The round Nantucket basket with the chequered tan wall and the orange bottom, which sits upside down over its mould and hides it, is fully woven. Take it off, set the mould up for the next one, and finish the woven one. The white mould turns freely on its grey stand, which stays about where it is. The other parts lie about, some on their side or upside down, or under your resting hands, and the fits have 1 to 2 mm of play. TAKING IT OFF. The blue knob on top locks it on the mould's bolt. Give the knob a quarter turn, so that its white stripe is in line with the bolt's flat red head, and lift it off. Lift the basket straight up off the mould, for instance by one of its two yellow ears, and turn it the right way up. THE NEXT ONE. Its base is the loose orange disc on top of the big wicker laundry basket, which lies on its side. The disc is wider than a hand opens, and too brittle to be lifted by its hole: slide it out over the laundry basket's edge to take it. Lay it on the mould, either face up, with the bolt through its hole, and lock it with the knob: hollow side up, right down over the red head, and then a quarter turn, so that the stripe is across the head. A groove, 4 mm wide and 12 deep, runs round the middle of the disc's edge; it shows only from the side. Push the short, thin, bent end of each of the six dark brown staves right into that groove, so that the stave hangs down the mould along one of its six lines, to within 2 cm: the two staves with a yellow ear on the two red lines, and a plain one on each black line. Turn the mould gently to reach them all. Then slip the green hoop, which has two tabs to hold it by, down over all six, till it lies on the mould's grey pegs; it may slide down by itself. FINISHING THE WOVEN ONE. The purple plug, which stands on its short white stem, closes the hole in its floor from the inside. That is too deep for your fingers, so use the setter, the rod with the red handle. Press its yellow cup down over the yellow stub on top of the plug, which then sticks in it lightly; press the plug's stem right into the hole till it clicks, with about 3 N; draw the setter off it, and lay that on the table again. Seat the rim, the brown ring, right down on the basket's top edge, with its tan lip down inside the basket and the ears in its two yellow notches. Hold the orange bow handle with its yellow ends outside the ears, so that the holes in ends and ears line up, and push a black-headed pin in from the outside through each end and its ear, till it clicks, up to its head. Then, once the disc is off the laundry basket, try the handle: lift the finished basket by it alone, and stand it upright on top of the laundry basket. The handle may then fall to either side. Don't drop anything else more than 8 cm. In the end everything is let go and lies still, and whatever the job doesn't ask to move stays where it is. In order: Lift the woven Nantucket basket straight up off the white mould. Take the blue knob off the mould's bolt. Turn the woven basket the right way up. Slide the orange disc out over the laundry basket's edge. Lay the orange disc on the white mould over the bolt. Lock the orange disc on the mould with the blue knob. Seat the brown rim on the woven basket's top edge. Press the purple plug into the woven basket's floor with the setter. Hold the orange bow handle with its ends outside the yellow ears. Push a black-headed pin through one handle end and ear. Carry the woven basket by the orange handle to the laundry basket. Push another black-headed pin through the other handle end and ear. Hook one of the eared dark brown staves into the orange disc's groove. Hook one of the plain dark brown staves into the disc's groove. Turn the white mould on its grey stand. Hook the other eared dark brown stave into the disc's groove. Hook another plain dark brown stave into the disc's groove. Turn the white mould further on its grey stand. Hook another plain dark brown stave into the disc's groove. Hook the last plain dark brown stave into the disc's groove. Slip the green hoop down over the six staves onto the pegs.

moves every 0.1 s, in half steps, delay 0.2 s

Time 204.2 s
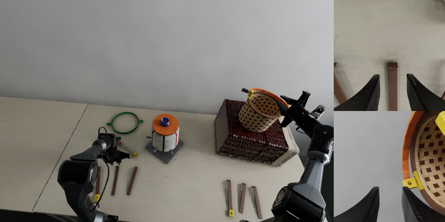C549 R628634383486523596486596475025 L441726353501600499600499501030

R415628414456458429500
R421634418454454431500
R430638421455448435500
R434644423453446440505
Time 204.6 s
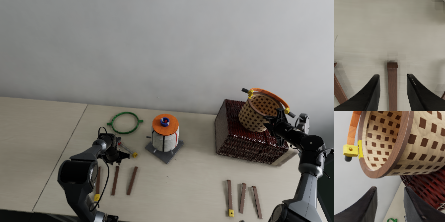C549 R614652369483551584529584454029 L441726353501600499600499501030

R442648424450442446506
R446650428448440452500
R452652430445440458500
R456656431441438463500
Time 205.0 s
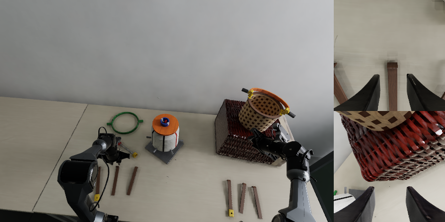C549 R603675357481577561566556450034 L441726353501600499600499501030

R462662431435440469500
R464662429432442473500
R470654426432448475500
R474644426432452477500
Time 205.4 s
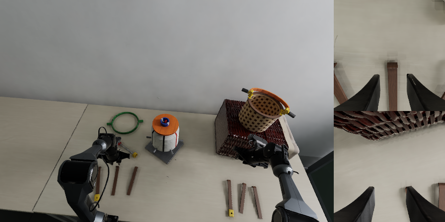C549 R595700346482595526589527464034 L441726353501600499600499501030

R483610437444462480500
R490578449457474485500
R495542464475486490500
R498520476486494495500
